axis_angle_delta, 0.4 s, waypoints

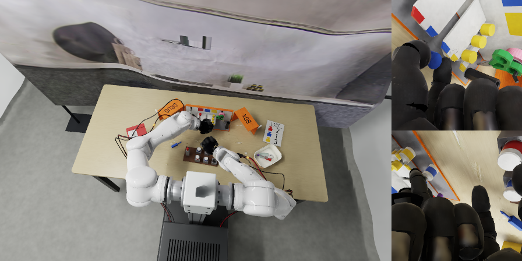R 365 -28 85, 8 5 -100, -86 -51 -10, 32, tips -43 -142 186, -25 -180 187, -25 -129 97, -21 -133 86, 2 -125 79. L 525 -6 68, 44 9 -89, 11 -99 -5, 12, tips -27 137 199, -11 153 190, -20 121 109, -9 124 99, 0 122 84. Camera -181 10 1372, 46 3 -89, 10 -100 1

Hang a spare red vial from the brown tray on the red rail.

right position: -0.2 0.0 -3.4; rotation: -0.39 0.87 -0.31 0.4; gripper: 3.5; thumb: 0.0 0.0 0.0; index: 0.0 0.0 0.0; middle: 0.0 0.0 0.0; little: 0.0 0.0 0.0
left rotation: -0.78 -0.28 -0.56 0.1; gripper: 0.0; thumb: 0.0 0.0 0.0; index: 0.0 0.0 0.0; ring: 0.0 0.0 0.0
